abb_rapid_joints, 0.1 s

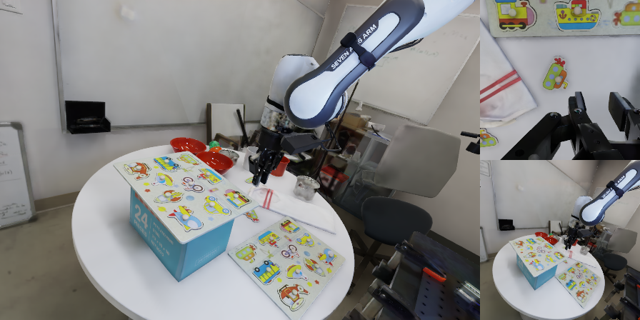R joints -11 33 9 -122 -15 153 12, 566 -13 164, -1 -2 -100, 3 100 -2, 31. Camera 254 499 485, 56 -72 -42, -69 -68 24
MoveAbsJ [-11.3,32.6,9.0,-121.9,-15.0,153.0,11.8], vmax, fine, tool0;
g_MoveTo 30.9;

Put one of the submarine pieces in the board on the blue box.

MoveAbsJ [-13.7,39.8,8.5,-116.5,-14.9,155.2,7.5], vmax, fine, tool0;
g_MoveTo 30.8;
